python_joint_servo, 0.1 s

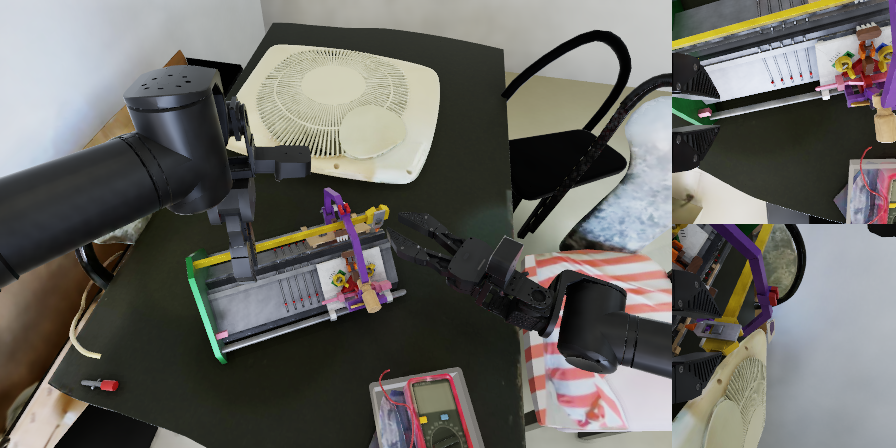R joints -48 -65 82 -111 -51 -19 -11, 529 -91 166, 73 67 -11, 68 -72 14, 33. L joints -120 33 -118 -91 33 50 -91, 447 180 214, -28 3 -96, -96 1 28, 25. Camera 142 78 750, 57 -8 -82, -13 -99 0
right.servo_j([-0.836, -1.143, 1.439, -1.936, -0.891, -0.333, -0.193])
right.gripper.move(0.033)
left.servo_j([-2.095, 0.578, -2.053, -1.581, 0.581, 0.869, -1.580])
left.gripper.move(0.025)

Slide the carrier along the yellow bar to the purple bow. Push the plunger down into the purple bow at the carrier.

right.servo_j([-0.889, -1.164, 1.428, -1.871, -0.928, -0.312, -0.006])
right.gripper.move(0.034)
left.servo_j([-2.148, 0.621, -2.157, -1.644, 0.601, 0.807, -1.566])
left.gripper.move(0.026)
